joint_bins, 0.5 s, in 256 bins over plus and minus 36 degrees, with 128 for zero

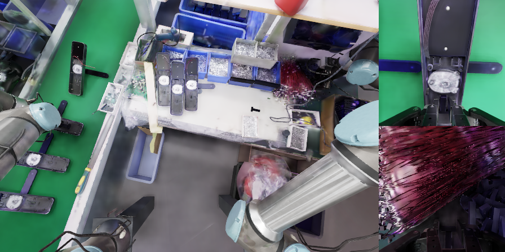R joints 52 -44 72 -116 -86 64, 680 -642 13, 1 7 -100, 98 -21 0, 33. L joints 104 -73 113 -130 -91 118, 471 560 55, -1 -2 -100, 97 -23 -1, 18. Camera 283 8 746, 24 -3 -97, -2 -100 2

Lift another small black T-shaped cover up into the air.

128 128 128 128 128 128 97 115 101 128 155 128 115 52
